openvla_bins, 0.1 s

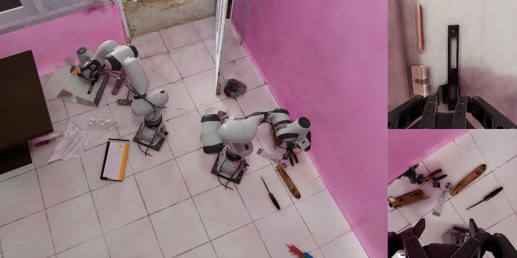R 567 123 2065, -1 45 89, -19 88 -45, 89. L -770 -386 2636, -1 44 90, -98 -20 9, 34. Camera 2214, 1 -45 -90

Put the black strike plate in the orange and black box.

128 128 128 128 128 128 255 128 128 128 128 128 128 19
